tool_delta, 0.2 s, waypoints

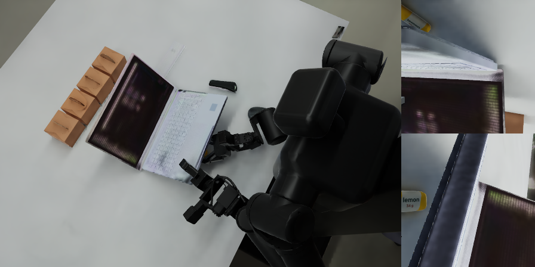R -9 1304 335, -91 41 -10, -11 -1 99, 61. L -42 1193 253, -56 54 63, -55 -81 21, 63. Camera 1325, 0 95 30, 100 0 0

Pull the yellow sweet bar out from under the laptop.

R502501505500500500495 L500500500500500500499
